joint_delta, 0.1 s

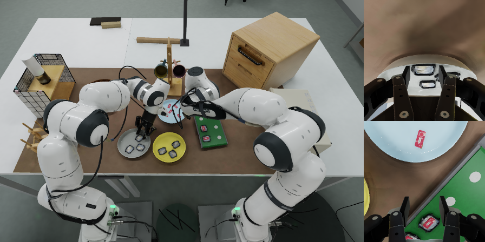R joints 26 7 4 -120 -4 127 -13, 480 -86 95, 0 -1 -100, 75 -66 1, 46. L joints -16 23 -18 -111 11 93 4, 387 204 22, -49 41 -77, -65 -76 1, 48. Camera -156 -12 1037, 53 -2 -85, -1 -100 2

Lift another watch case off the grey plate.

R502532505533500496475499 L499506500502501503498501
